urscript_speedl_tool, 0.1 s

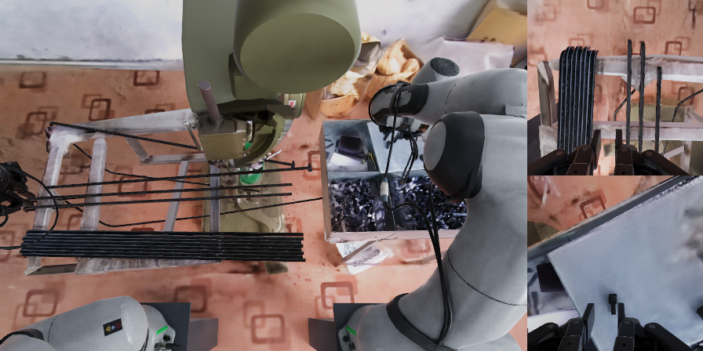R 420 966 532, 0 100 1, 94 1 -35, 28. L -588 786 260, 1 100 0, -6 0 100, 19. Camera 1130, 0 92 38, 100 0 0

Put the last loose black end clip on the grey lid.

speedl(in_tool([-0.125, -0.019, 0.010, 0.03, 0.00, 0.29]), a=5) # right
rq_move(175) # right
speedl(in_tool([0.000, 0.000, 0.000, 0.00, 0.00, 0.00]), a=5) # left
rq_move(202) # left
